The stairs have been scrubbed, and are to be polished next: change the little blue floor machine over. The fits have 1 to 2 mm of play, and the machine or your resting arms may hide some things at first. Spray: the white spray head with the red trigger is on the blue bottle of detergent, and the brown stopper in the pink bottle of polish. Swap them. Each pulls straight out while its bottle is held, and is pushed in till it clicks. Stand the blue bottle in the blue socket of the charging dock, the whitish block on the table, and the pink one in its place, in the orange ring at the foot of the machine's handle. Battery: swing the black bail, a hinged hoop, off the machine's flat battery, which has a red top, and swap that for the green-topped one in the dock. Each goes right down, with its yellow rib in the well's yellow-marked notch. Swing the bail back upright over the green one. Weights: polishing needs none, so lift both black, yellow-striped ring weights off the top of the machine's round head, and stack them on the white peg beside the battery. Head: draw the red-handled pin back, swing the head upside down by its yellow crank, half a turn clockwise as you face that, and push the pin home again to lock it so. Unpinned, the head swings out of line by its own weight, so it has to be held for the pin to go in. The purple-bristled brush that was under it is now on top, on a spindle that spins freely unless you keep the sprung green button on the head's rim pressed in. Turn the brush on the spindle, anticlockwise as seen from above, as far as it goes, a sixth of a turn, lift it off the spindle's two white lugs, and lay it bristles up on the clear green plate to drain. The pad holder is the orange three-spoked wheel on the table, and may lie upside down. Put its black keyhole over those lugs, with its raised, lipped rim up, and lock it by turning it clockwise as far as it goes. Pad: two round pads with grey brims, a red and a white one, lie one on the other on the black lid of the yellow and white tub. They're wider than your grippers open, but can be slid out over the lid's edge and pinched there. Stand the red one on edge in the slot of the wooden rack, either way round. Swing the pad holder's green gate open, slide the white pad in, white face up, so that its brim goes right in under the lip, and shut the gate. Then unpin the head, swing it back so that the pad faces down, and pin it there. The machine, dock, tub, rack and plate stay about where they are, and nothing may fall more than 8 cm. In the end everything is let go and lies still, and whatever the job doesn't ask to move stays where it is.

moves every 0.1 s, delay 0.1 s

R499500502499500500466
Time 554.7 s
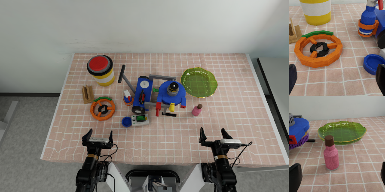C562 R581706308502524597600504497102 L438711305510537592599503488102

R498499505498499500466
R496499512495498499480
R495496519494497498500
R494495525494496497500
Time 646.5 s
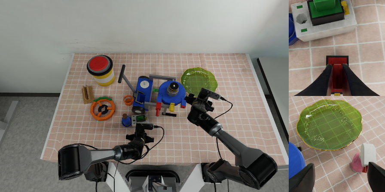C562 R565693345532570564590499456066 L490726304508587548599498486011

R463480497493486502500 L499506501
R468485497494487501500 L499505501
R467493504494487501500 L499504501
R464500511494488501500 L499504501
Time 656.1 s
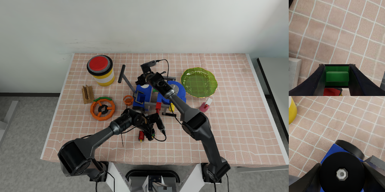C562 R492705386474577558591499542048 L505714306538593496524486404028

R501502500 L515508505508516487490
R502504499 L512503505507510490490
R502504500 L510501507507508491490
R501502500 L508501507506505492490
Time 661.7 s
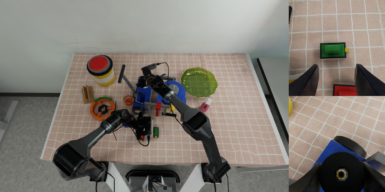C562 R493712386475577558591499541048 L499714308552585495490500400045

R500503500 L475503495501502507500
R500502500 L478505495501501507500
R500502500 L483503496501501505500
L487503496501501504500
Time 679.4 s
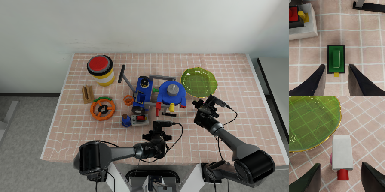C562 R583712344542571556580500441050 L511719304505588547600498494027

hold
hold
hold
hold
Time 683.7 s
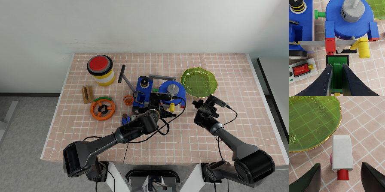C562 R583712344542571556580500441050 L511674324524581554596489475011

L486477537507507507490
L491485524505505504490
L490485523505505504490
L487482527506504504490
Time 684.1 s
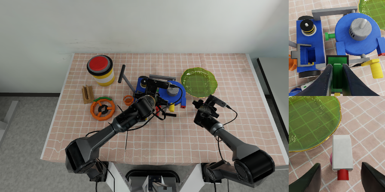C562 R583712344542571556580500441050 L506668335522579558595497469011

L485477533507505505490
L481477535508505506490
L479478535508506507490
L480481531507505506490
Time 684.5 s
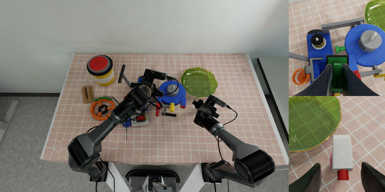C562 R583712344542571556580500441050 L501663346520576561593505464011

L481490530505503505490
L482498530503501504490
L487514525500499501490
L492525520497496499490
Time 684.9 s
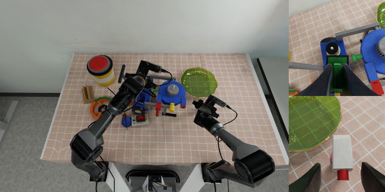C562 R583712344542571556580500441050 L494663357516576563592512462011

L497523512497497498490
L500528507496495497490
L500533504495493495490
L500537503493491494490
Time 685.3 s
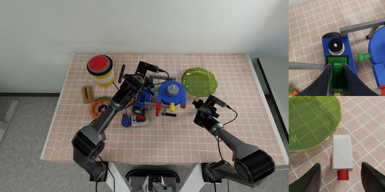C562 R583712344542571556580500441050 L492673360513580559593511465011

L499540501493491494490
L498540499493490495490
L498536499494491495490
L499524500496493495490
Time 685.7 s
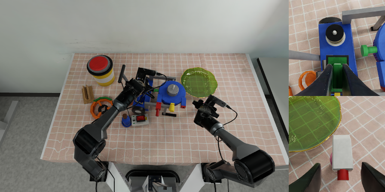C562 R583712344542571556580500441050 L491687360510585552596505474011

L500519500498495496490
L500516500499496496490
L500515500499496497490
L500513500499497497490
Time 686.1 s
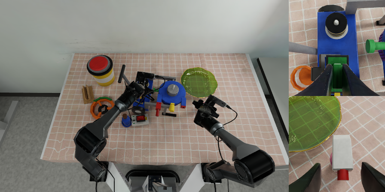C562 R583712344542571556580500441050 L491695359509587548598502479011

L500510500500497498490
L501508501500498498490
L501503501
L501503501
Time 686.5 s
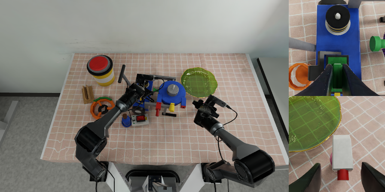C562 R583712344542571556580500441050 L490700359508588547598501481011

L501504501
L501505501
L501505502
L501502502
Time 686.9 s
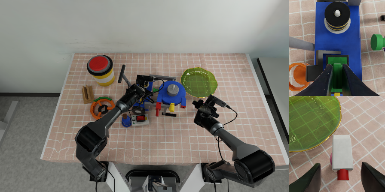C562 R583712344542571556580500441050 L491702359508588546598500481011

L500499502
L500497502
L500497501
L500497501
L500497502
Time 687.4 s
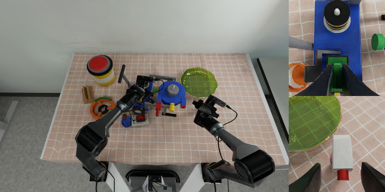C562 R583712344542571556580500441050 L491703359509588546598500482011

L500496502
L500497501
L499497500
L499498500
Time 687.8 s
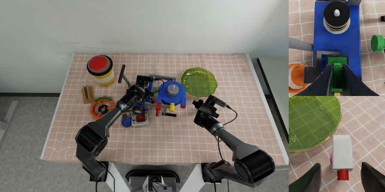C562 R583712344542571556580500441050 L491703359509588547598499482011

L500498500
L500497500
L500497500
L500498500
hold
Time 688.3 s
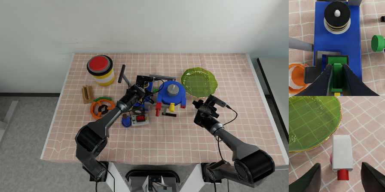C562 R583712344542571556580500441050 L491703359509588547598500482011

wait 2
L500501500
L500502500
L500506500
L500510499501499499490
L500510499
L501508499
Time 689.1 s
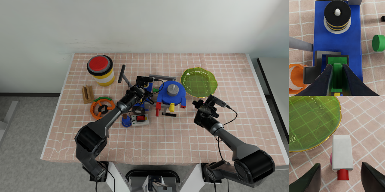C562 R583712344542571556580500441050 L490704359509587548598499483011

L501504500
L501502500
L501502499
L501502499
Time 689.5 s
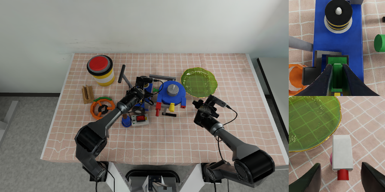C562 R583712344542571556580500441050 L490706359509587548599499483011

L501502499
hold
L500502500
L500503500
L500505500
L501507500
L501509500
L501510500
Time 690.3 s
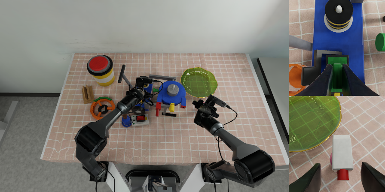C562 R583712344542571556580500441050 L490707359509587549599499483011

L501509500
L501508500
L501510500
L501510500
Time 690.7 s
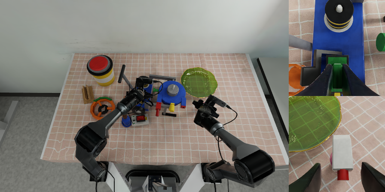C562 R583712344542571556580500441050 L490707359510586549599498484011

L501509500
L501509500
L501509500
L501509500
L501509500
L501509500
L501508500
L501508500
L501508500
L501508500
L501508500
L501508500
L501508500
L501508500
L501508500
L501507500
L501505500
L501501500
L501496500
L500492500
L500487500
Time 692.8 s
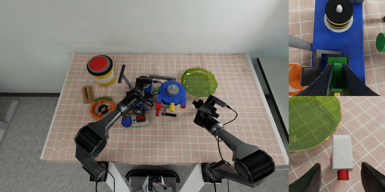C562 R583712344542571556580500441050 L490707359509586549599498484011

L500486499
L500487499
L500490498
L500492498
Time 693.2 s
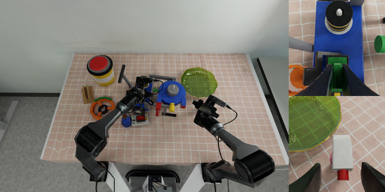C562 R583712344542571556580500441050 L490705359509587549599499484011

L500493499
L500493499
L501493499
L501494499
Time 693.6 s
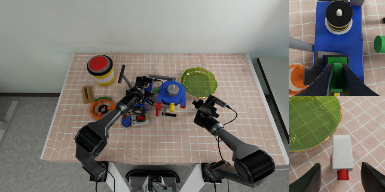C562 R583712344542571556580500441050 L490704359509587549599499484011

L500495499
L500497499
L500498499
L500498500
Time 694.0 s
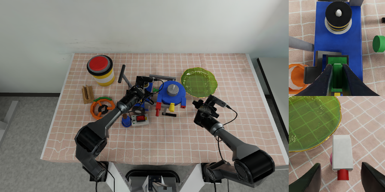C562 R583712344542571556580500441050 L490704359509587548599499484011

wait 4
L500502500
L501505500
L501508499
L501510499501501500490
L501509499
L501506500
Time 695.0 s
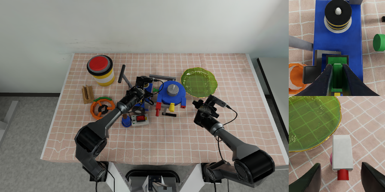C562 R583712344542571556580500441050 L490705359509587548599499483011

L501503500
L501502500
hold
hold
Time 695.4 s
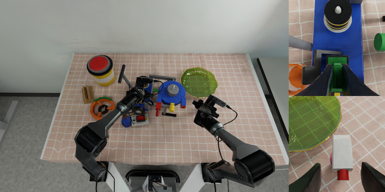C562 R583712344542571556580500441050 L490706359509587549599499483011

L501502500
L500503500
L500505500
L500507500
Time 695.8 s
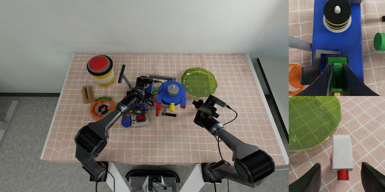C562 R583712344542571556580500441050 L491706359510587549598499483011

L500508500
L500510500
L500508500
L500507501
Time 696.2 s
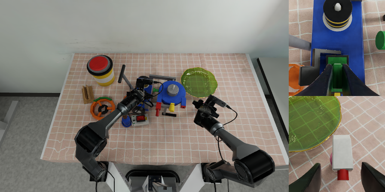C562 R583712344542571556580500441050 L491708359510586549598499483011

L501507501
L500507500
L500506500
L500506500
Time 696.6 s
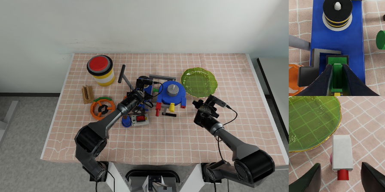C562 R583712344542571556580500441050 L491709359510586550598499483011

L500505501
L500505501
L500505500
L500505500
L500503500
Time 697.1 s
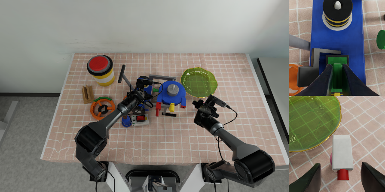C562 R583712344542571556580500441050 L491709359510586550598499483011

L500502500
hold
hold
hold
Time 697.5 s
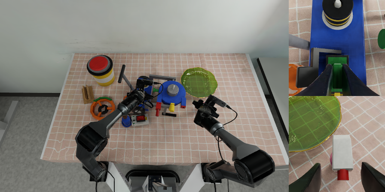C562 R583712344542571556580500441050 L491710359510587549598499483011

hold
L500502500
L500504500
L500509500
L500513500
L500512500
L500510500
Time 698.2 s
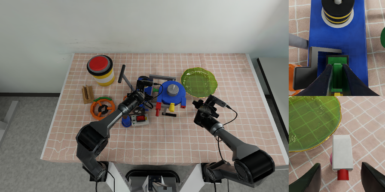C562 R583712344542571556580500441050 L490713359509587549598499483011

L501505501
L501502501
L500501500
hold
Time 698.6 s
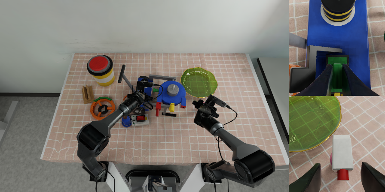C562 R583712344542571556580500441050 L491715359509587549598499483011

L500500500500500500516
L500500500500500500516
L500500500500500500512
hold
hold
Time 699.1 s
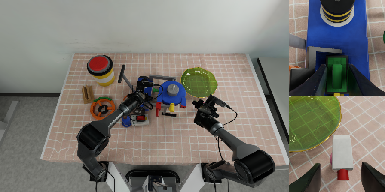C562 R583712344542571556580500441050 L491714359510586549598499482026

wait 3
L499496497
L499492494
L498480489
L496468485
L494459491
L493453498
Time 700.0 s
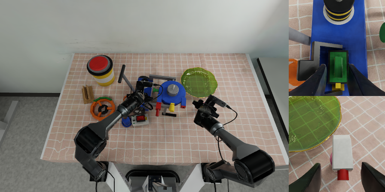C562 R583712344542571556580500441050 L490709356508587549599500483026

L488479506498500500500
L483507510
L485517509
L492525506498500500540
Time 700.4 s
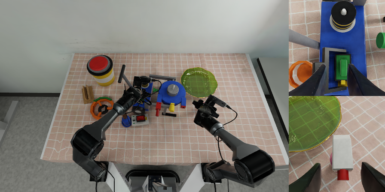C562 R583712344542571556580500441050 L486704358508587549599500483026

L497530503499500500540
L499527502499501500531
L500523501499500499512
L499513502
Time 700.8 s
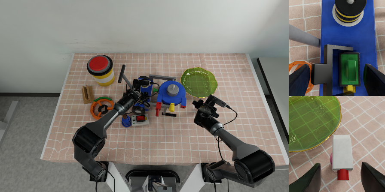C562 R583712344542571556580500441050 L486712358509588547598500482071

L499506502
L498502502
L498502502
L500502501
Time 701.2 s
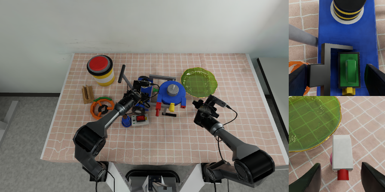C562 R583712344542571556580500441050 L486713358510588547598499482072

L502501501
L506496500
L509490500
L513485499
L516483498
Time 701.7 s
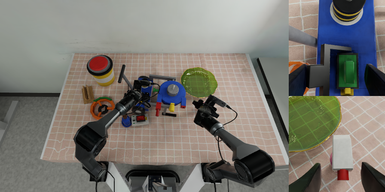C562 R583712344542571556580500441050 L487712359509588547599499483072

L520485497
L522487496
L523491496
L523493495
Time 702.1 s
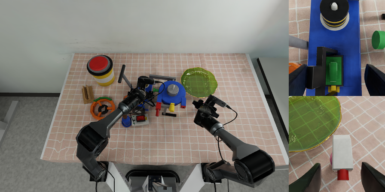C562 R583712344542571556580500441050 L493707358509587548599499483072

L519496496
L515498496
L508499498
L504499499
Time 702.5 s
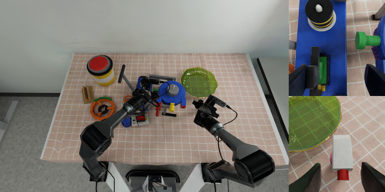C562 R583712344542571556580500441050 L498706357509587548599499483072

L504499499
L504499498
L503496499
L502493499
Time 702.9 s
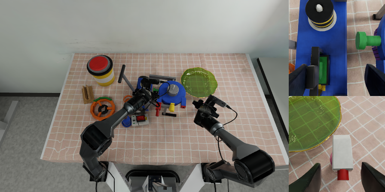C562 R583712344542571556580500441050 L498706357508588548599500483072

L498485499
L495478500
L494478499
L493479499
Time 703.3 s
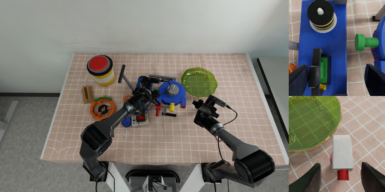C562 R583712344542571556580500441050 L498703357508588548599500483072

L494484499
L495489500
L496493500
L496494500
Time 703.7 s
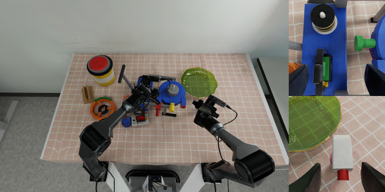C562 R583712344542571556580500441050 L498700357508588547598500483072

L496494500
L497494500
L497495499
L499496499
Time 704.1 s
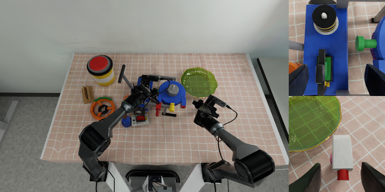C562 R583712344542571556580500441050 L497699357508588547598500483072

L499498500
hold
hold
hold
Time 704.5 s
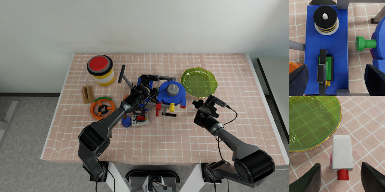C562 R583712344542571556580500441050 L497698357509588547598500483072

hold
L497493501500500499529
L494486503501499497529
L486469505501499494515
L480455506502500492500
